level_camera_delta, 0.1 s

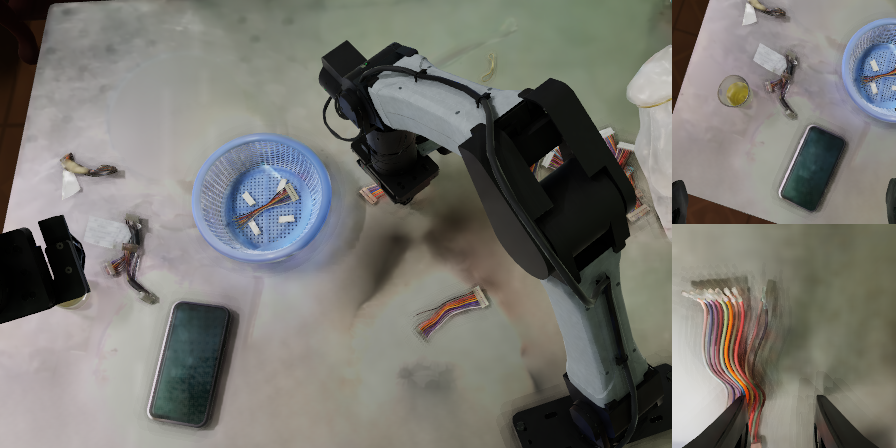R -8 844 371, 4 100 -5, 60 -7 -80, 33. L -343 542 177, -15 88 45, 96 2 28, 98. Camera 864, -10 93 36, 99 11 0

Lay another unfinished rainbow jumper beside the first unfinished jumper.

R506461475505502504505 L500500500500500500501
